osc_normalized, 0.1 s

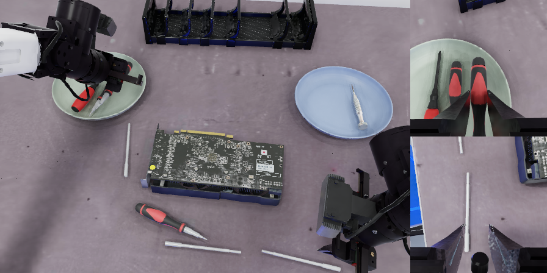R 195 -196 67, 6 39 -92, 99 -14 1, 26. L 491 196 73, 60 -15 -79, -26 -97 -1, 19. Camera -38 -41 621, 59 7 -81, 11 -99 0

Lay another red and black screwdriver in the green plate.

[-0.014, 0.004, -0.009, -0.001, 0.000, 0.014, 0.41, 0.006, 0.013, -0.006, 0.007, -0.001, -0.004, 1.00]
